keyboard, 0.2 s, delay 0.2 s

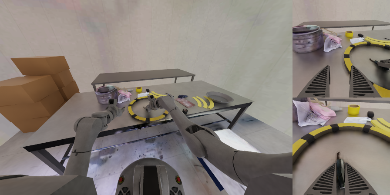R 2 556 728, -33 67 66, 90 1 44, 21. L -226 451 597, 0 46 89, 100 0 0, 59. Base. Camera 580, 0 50 87, 100 1 0

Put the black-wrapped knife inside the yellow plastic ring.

R> a1 x15
